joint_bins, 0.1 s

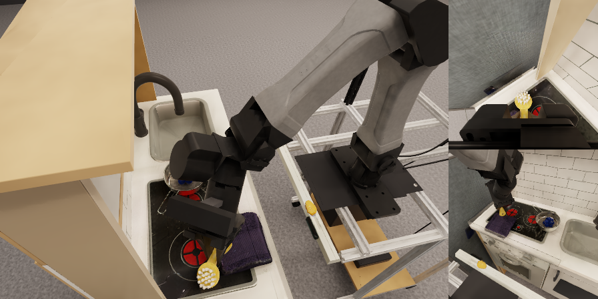R joints 6 102 58 -14 -35 -38, 372 115 112, 36 62 -70, 82 -57 -7, 15. Camera 396 298 612, -14 -65 -75, -98 21 0

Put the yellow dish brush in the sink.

121 119 120 127 128 132 0
